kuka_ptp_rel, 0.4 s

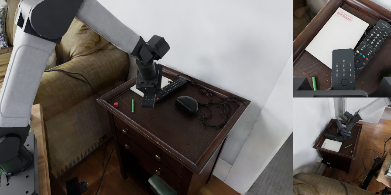R joints 14 127 82 -17 -20 -35, 453 153 73, 34 44 -83, 81 -59 2, 44. Camera 187 -368 526, 33 70 -64, 89 -45 -2

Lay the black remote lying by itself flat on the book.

PTP_REL {A1 8.21, A2 1.84, A3 2.34, A4 -0.41, A5 12.29, A6 20.10}
GRIP(0.0)
